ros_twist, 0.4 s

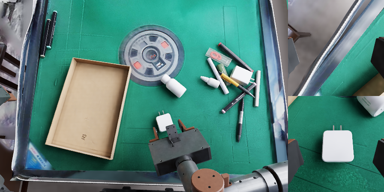R 402 -67 73, 63 21 -75, 32 -95 0, 72. L 460 451 92, 26 1 -96, 63 -76 17, 72. Camera 337 -16 758, 24 4 -97, 3 -100 -3

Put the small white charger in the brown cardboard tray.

right_twist: {linear: {x: 0.014, y: 0.011, z: -0.032}, angular: {x: 0.00, y: -0.01, z: 0.01}}
right_gripper: {position: 0.072}
left_twist: {linear: {x: 0.000, y: 0.000, z: 0.000}, angular: {x: 0.00, y: 0.00, z: 0.00}}
left_gripper: {position: 0.072}
